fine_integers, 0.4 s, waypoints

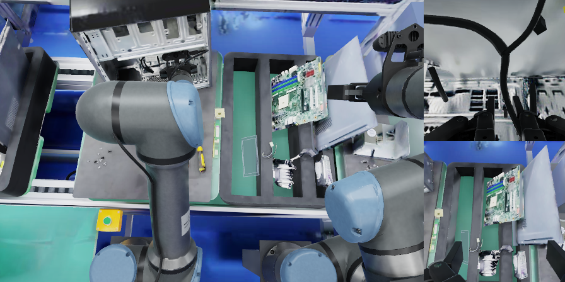R 370 -289 443, 48 2 -87, 3 -100 -1, 88. L 692 141 36, 76 17 -63, 22 -98 0, 21. Camera 63 3 994, 33 0 -94, 2 -100 1
36969,-28892,44301,-30273,-354,-7837,8759,69213,14058,3611,-27380,-3065,-13023,2053

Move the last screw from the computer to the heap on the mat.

36970,-28892,44304,-30273,-355,-7838,8760,69818,13872,2611,-27367,-3066,-13012,2026
